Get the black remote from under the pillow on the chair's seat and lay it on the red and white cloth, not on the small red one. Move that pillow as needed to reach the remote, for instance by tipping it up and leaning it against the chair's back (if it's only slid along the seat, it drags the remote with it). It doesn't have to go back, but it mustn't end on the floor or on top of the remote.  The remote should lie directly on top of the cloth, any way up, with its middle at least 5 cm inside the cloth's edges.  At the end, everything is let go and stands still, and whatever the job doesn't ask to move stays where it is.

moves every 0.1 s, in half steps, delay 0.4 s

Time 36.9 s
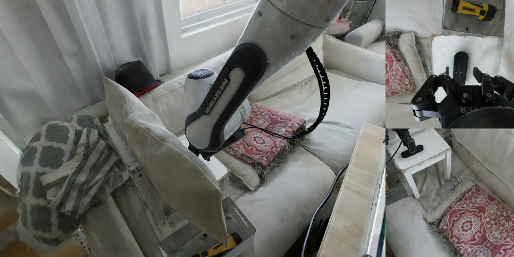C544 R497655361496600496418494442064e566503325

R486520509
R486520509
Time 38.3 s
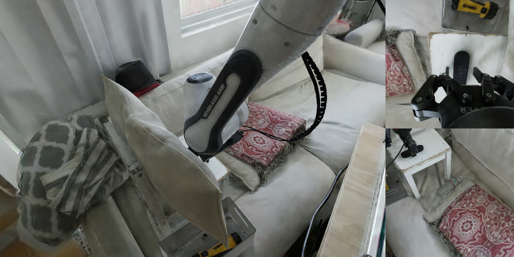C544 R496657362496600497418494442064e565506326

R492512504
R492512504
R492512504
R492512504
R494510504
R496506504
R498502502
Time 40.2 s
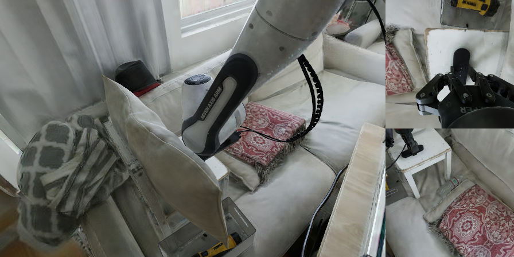C544 R494659363495600497419494442037e564508326

R506504496
R506504496
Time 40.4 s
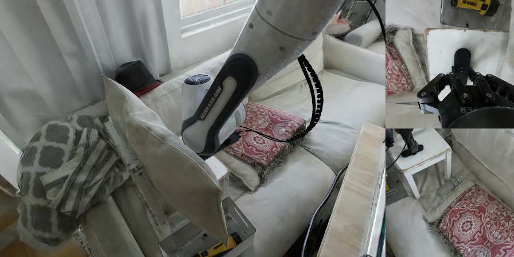C544 R494659363495600497419494442037e564507326

R506504496
R506504496
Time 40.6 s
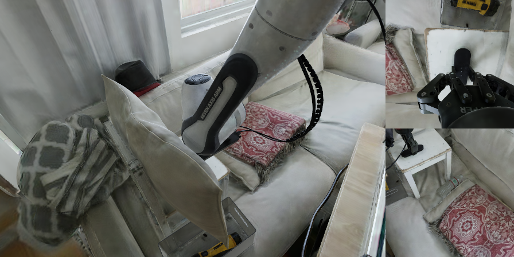C544 R494659363495600497419494442037e564507326

R506504496
R506504496
R506504496
R506504496
R506504496
R506504496
R506504496
R506504496
R522466509
R537428520
R558420539
R573416554
R579422558
R585438562
R587450563
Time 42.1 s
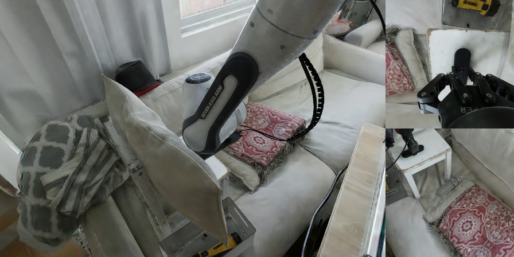C544 R496657365495600497418495443037e565506326

R585456564
R565460547
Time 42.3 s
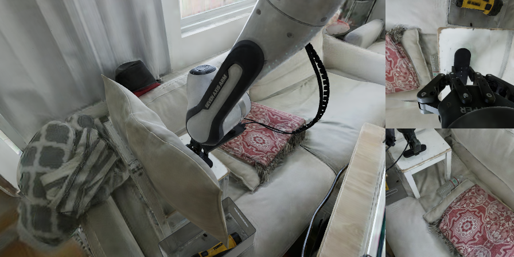C544 R500653369496600498418495443037e567503327

R559470549
R557478553
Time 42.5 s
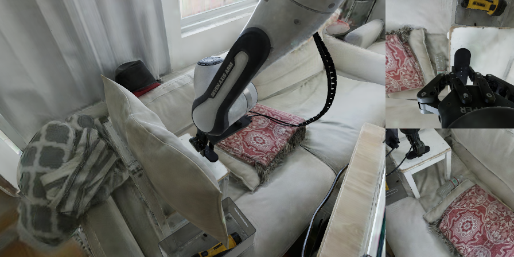C544 R507651375496600497418495443037e571499330

R563486561502496502490
R549486549
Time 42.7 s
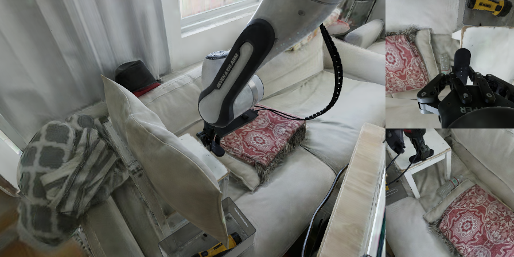C544 R512650379497600497418496444037e572498332

R547492554
R545500556502498502490
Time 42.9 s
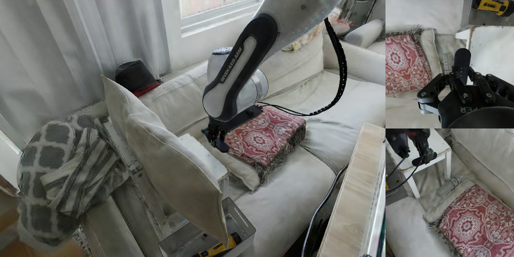C544 R516650382497600497418496443037e574497335

R550510565
R541510556
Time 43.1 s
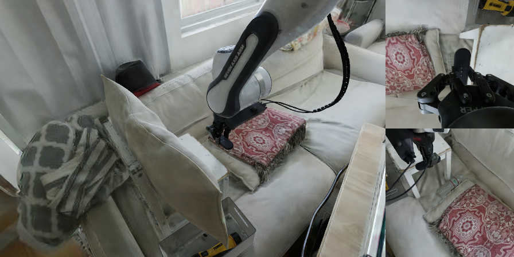C544 R522651388498600496418496443037e575497337

R541516562504496502490
R540520566506496502490
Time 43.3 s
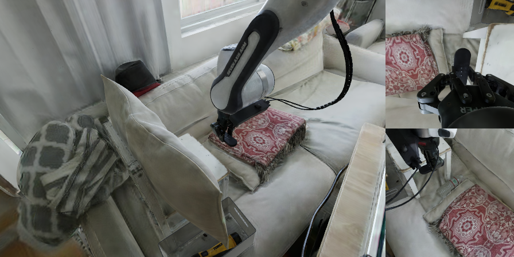C544 R525652391498600496418496443037e576497340

R542524574506496502490
R529518565506498502490
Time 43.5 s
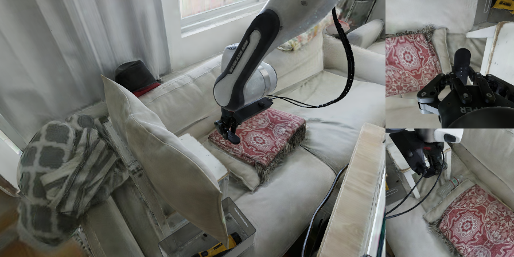C544 R528653394499600496418497444037e577498342

R532520568504498502490
R532522574504496502490
